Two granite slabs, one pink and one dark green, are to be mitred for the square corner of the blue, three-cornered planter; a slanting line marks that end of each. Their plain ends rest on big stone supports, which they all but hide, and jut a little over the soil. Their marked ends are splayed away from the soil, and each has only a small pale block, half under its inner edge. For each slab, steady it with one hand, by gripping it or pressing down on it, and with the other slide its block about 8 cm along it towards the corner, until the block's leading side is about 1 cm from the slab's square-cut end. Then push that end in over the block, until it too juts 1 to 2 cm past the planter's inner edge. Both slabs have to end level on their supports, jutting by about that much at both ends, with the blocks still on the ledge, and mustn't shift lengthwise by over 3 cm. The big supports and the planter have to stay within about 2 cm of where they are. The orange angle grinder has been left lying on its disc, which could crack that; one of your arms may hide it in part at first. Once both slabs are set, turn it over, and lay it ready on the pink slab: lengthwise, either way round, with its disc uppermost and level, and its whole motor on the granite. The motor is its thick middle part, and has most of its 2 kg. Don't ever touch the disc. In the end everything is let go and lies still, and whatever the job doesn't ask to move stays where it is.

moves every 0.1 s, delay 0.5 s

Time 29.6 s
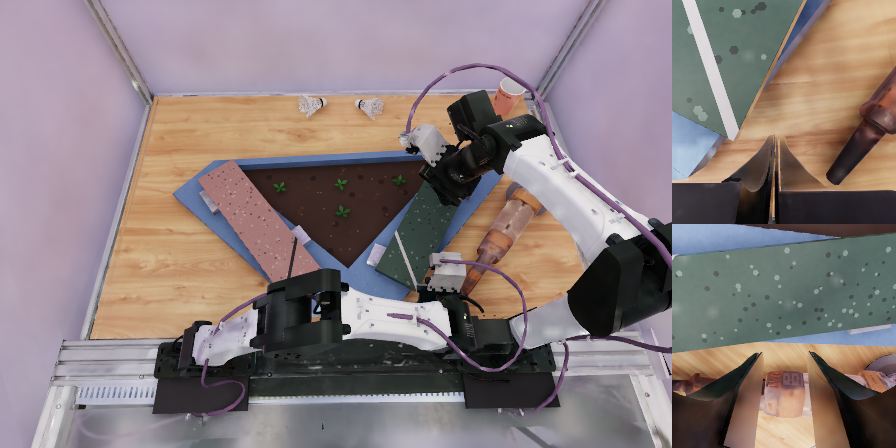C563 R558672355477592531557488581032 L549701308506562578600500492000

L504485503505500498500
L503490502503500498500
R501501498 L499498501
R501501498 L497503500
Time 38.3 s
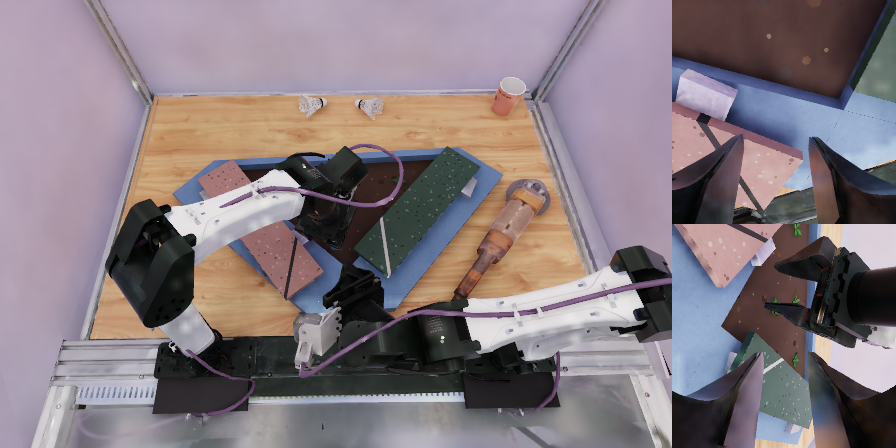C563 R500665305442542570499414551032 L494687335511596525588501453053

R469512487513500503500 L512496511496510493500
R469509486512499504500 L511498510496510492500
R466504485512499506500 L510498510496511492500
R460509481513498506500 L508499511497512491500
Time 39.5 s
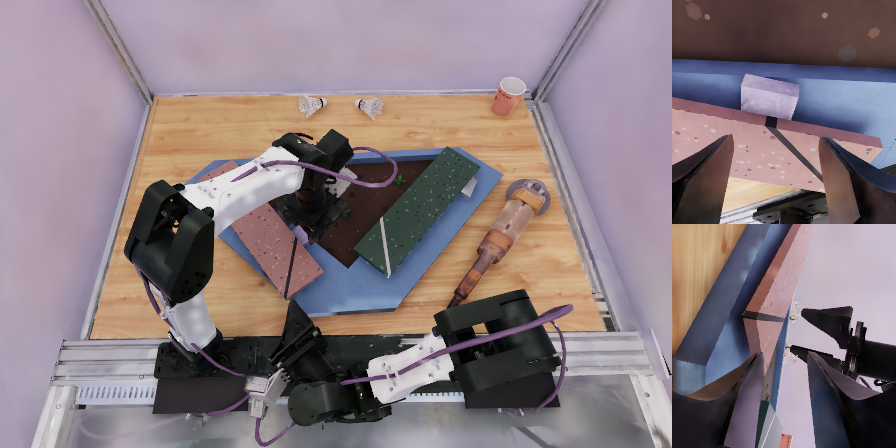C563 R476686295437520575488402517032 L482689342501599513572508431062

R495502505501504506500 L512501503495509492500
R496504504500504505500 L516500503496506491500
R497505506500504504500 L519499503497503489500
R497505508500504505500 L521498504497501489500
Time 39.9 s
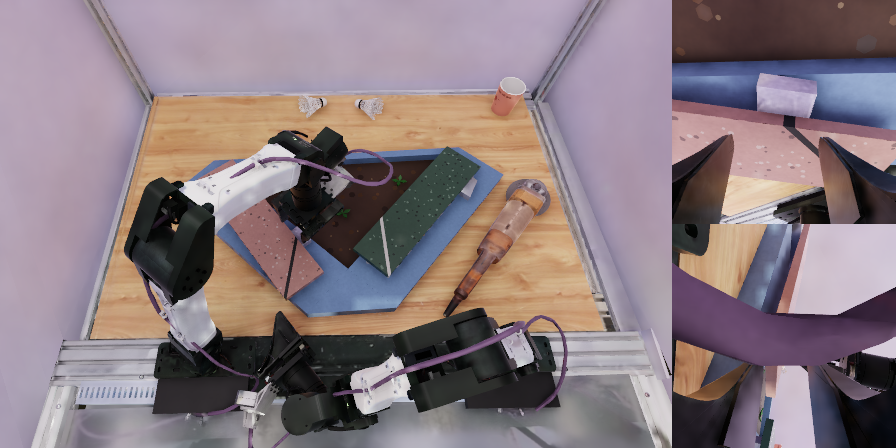C563 R471692293435516575486401509032 L478690343500599511566509426062

R496507508500504505500 L522498504498500488500
R497508507500504504500 L522498504498500488500
R496505504500504504500 L523497505498500488500
R496501502500503504500 L522497504498500488500
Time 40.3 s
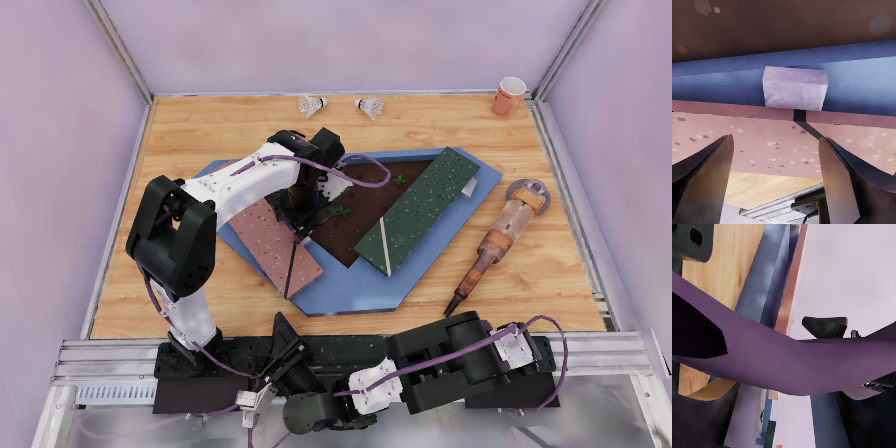C563 R471693293436514575487401508032 L476690343497600508561508421062

R495499501500503505500 L519498503498500490500
R496500501500502504500 L514499500499500492500
R496501501500502504500 L510500499499500495500
R496501501500502504500 L506500500500500497500
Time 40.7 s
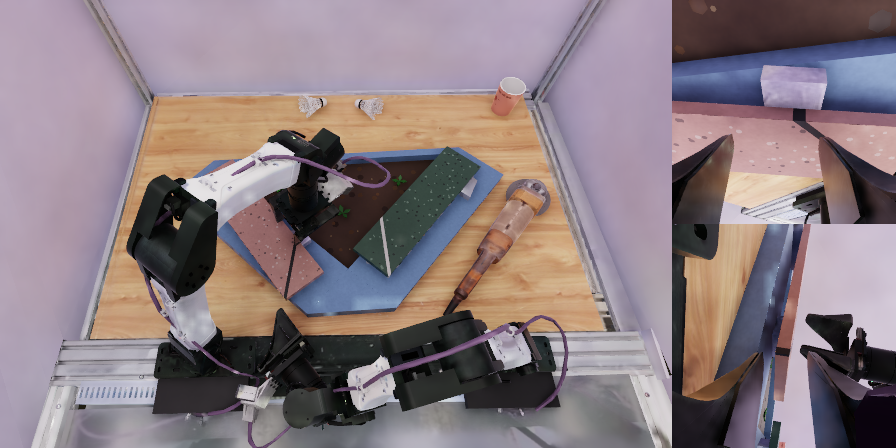C563 R471696295437514576488401508032 L476690343498600507561506421062

R497501501500502503500 L503500500
hold
hold
hold
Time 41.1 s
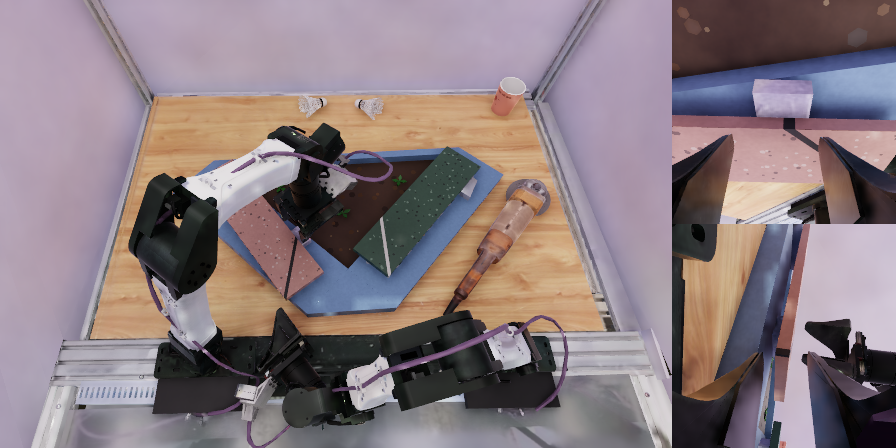C563 R470695295437513577489401508032 L480690344506600505561501421062

hold
hold
hold
R500501503500501500500 L499502500
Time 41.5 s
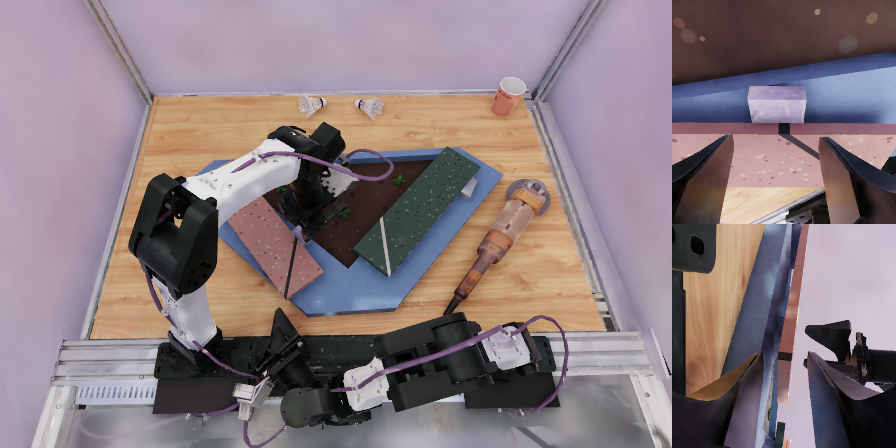C563 R470695295438512578492401509032 L481690344507600505561500421062

R501502506 L499504500
R502502511500503500500 L499507500
R503501514500504500500 L499510499
R504501516500504500500 L498514498
R504500517500504500500 L496517496
R504500516500504500500 L496518496
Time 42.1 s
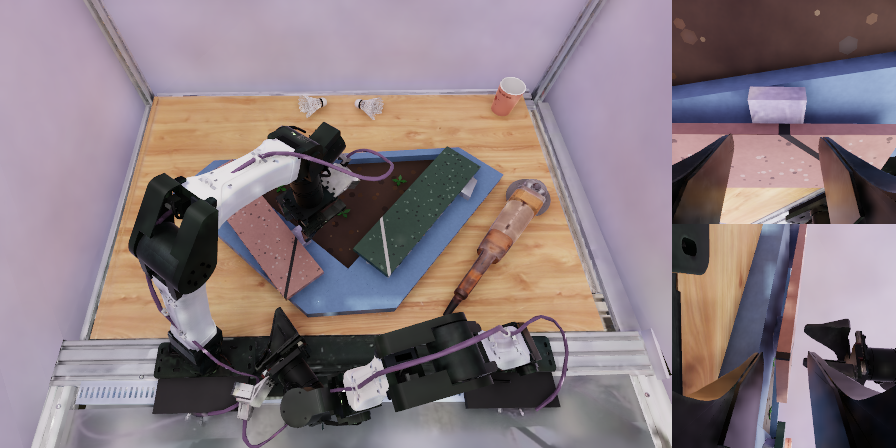C563 R470695296439511578492401509032 L481690344508600506561500421063

R504500516500504499500 L496518496
R504500515500503499500 L497518497
R504500515500503500500 L497519497
R503500515500503500500 L497519497
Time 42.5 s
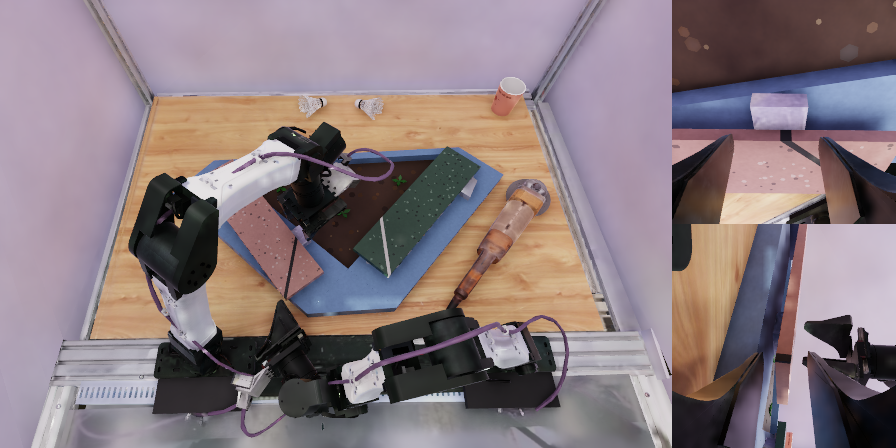C563 R470695301442511581493401509032 L482691345509599507561500421063

R503500514500503500500 L497519497
R501501509500502500495 L497518496
R500502504500500500495 L497518496
R500503501500500499469 L496515496
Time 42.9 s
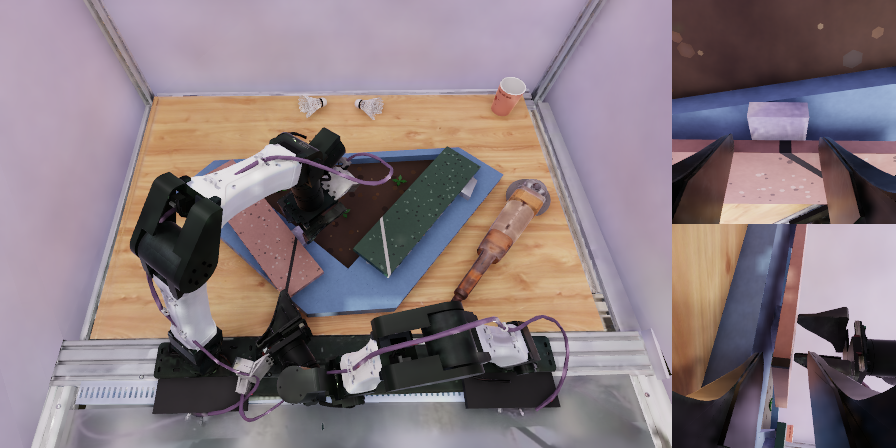C563 R472695306446511584493401509032 L482695345509599507561500421063

R500504500500499499472 L496512496
R500501499500499499482 L496509496
R499498500500499499485 L496507496
R499495500501499500485 L495507495
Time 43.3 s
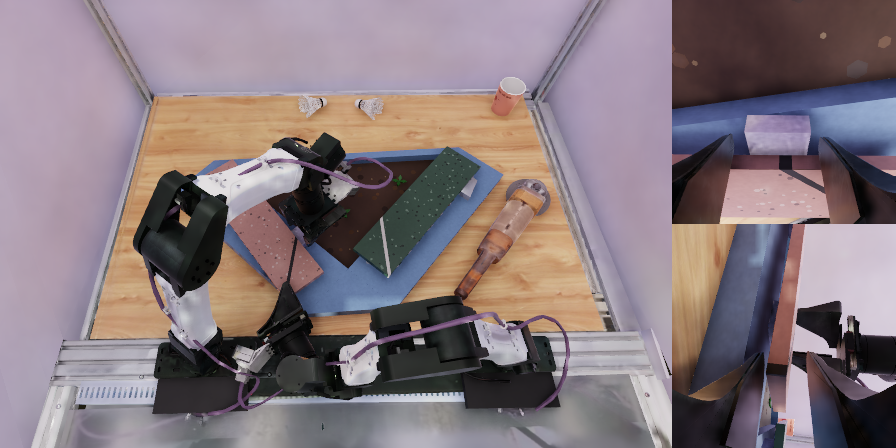C563 R472695310449511585494401509027 L482698345509599507561500421063

R499492499501499500485 L495507495
R499489499502499501490 L495506495
R499487499 L497504497
R499484499503499502490 L498502499
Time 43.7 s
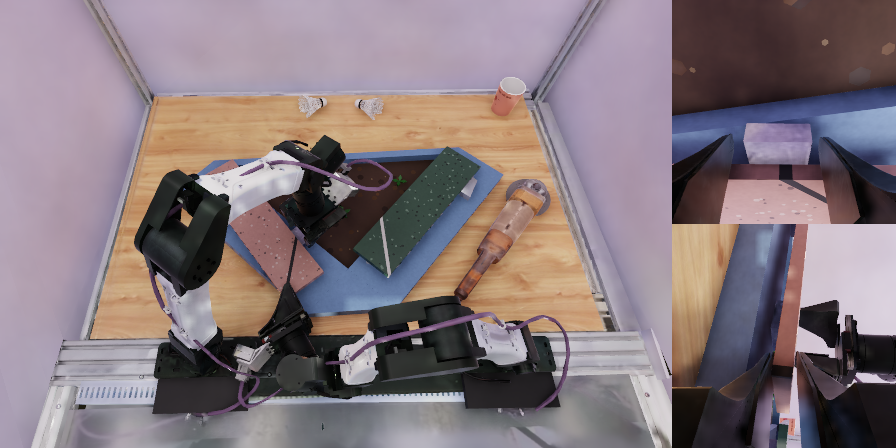C563 R472696310449511585494401509015 L482699345509599507561500421063

R500481500503499502490
R500482499503499502490
R500483499503499502490
R500484499503499502490
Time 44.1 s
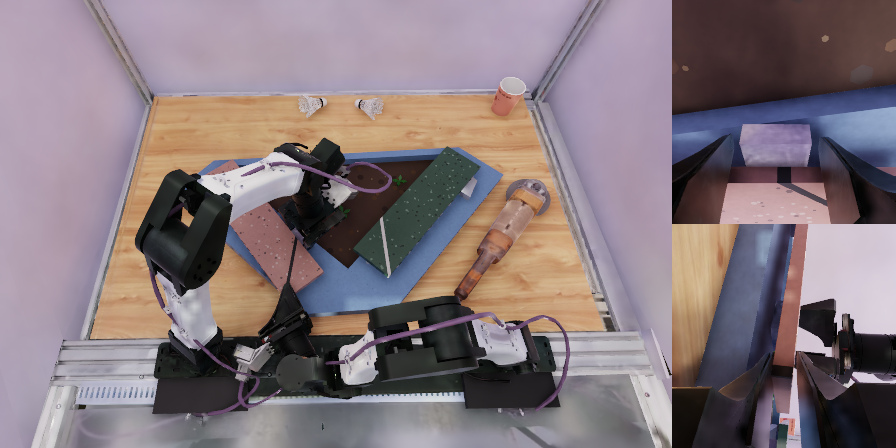C563 R472696310449511585494401509015 L481701344508600505561500421063

R500484499503499502490
R500485499
R500486499
R500488499
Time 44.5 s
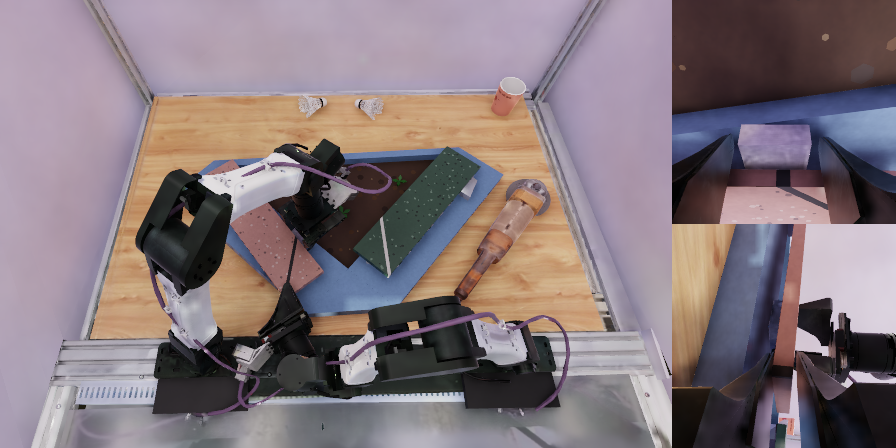C563 R472695310449510585495401509015 L481701343507600505561500421063

R499490499
R499491499
R499493499
R499494499
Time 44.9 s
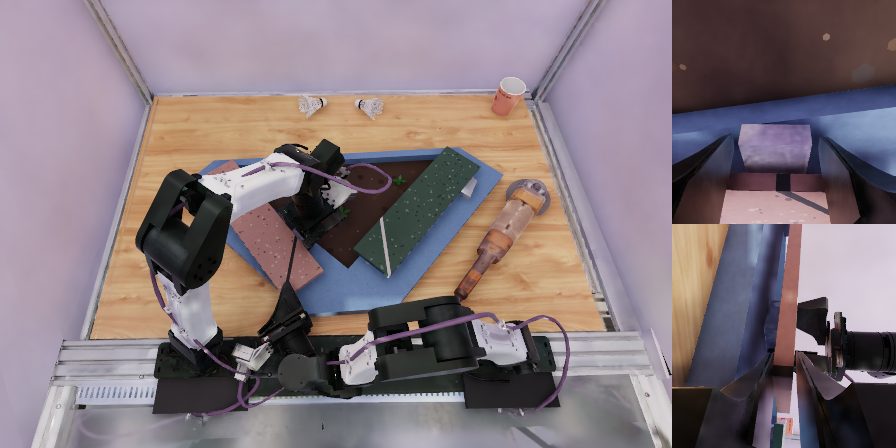C563 R472694310449509585495400507014 L481701343507600505561500421063

R499494499
R499495499
R499495499
R499496500
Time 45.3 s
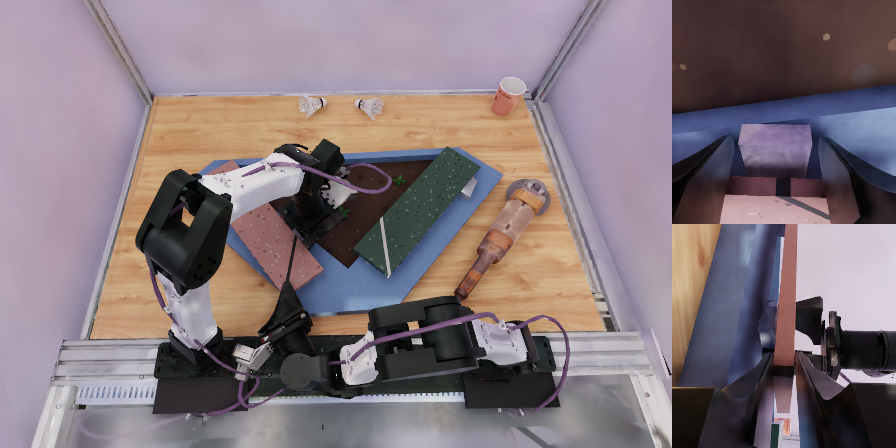C563 R472693310449507585496400506014 L481701344507600505561500421063

R499498500
hold
hold
hold
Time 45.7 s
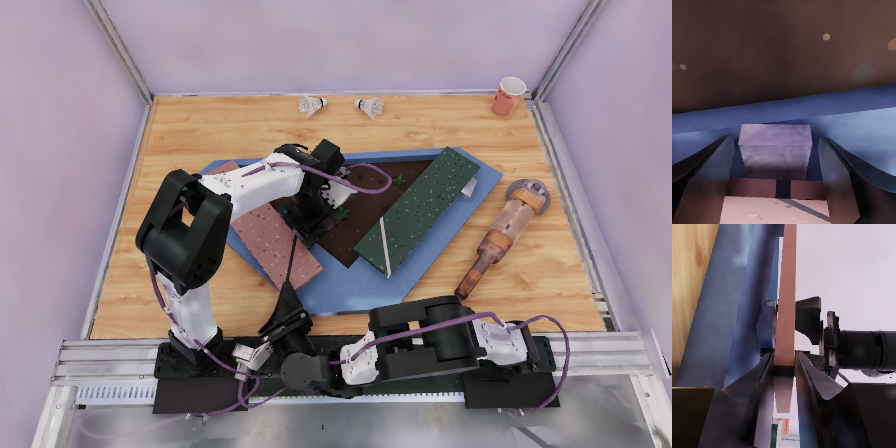C563 R472692310448507585496400506013 L481701344507600505561500421063

L500500500500500500470
L500500500500500500470
L500500500500500500477
L500500500500500500486
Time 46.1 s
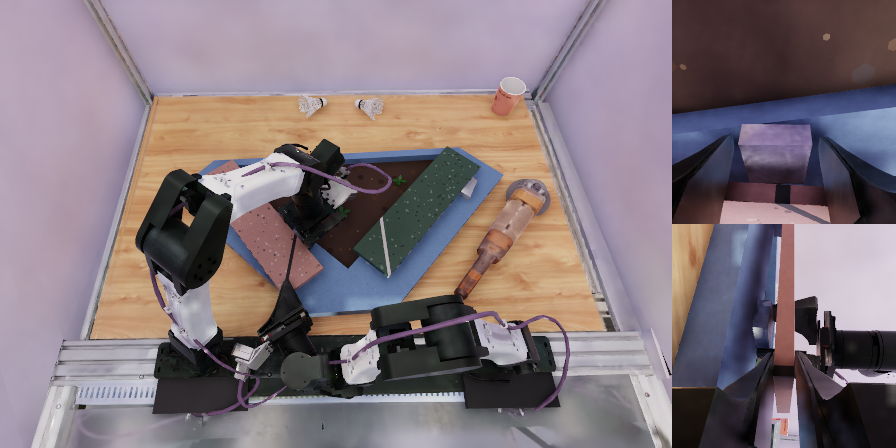C563 R472692310448507585496400506013 L481701344507600505561500421063

L500500500500500500486
L500500500500500500486
L501499500
L501498499
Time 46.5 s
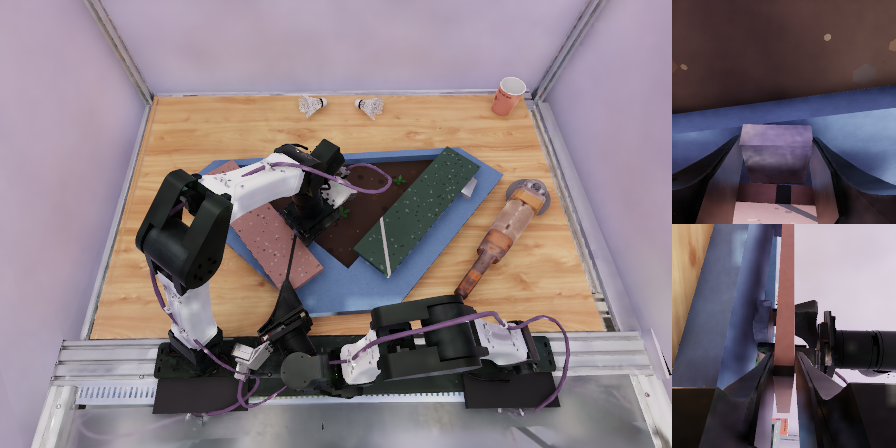C563 R472692310448507585496400506013 L481701344507600506561500421047

L501496499
L501494498
L505494493
L508494488
L512494483
L513494480
L514494477
L517495473498500497490
L518495471497500496490
L517495470496500496490
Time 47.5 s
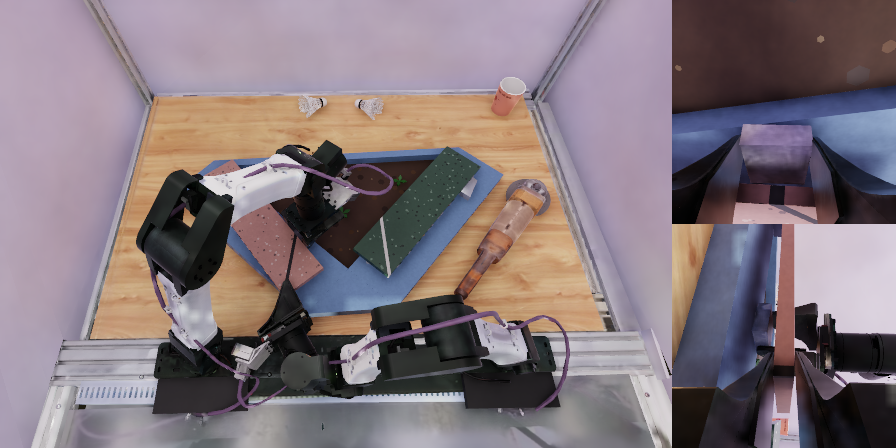C563 R472692310448507585496400506013 L482701343506600507561502421047

L518495470496500496490
L518495469495500496490
L518495469495500496490
L518495468495500496490
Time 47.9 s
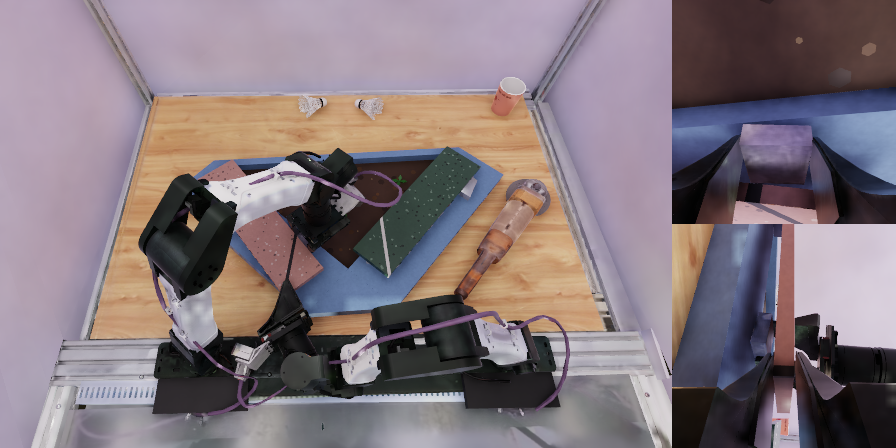C563 R472692310448507585496400506013 L485701339503599510561506421047

L514495473495500496490
L511495478495500496490
L507496483495500496490
L505497486495500496490
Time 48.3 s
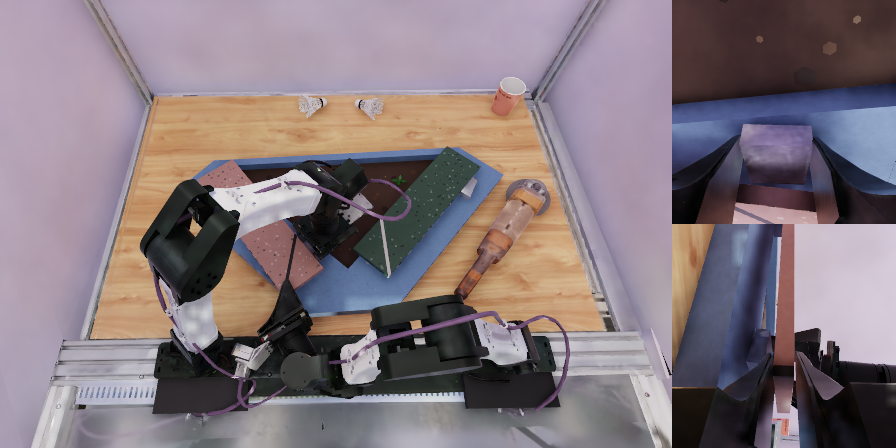C563 R472692310448507585496400506013 L489701335503599510561506421047

L504500487495500496490
L504502488495500496490
L504502487495500496516
L504502487495500496516
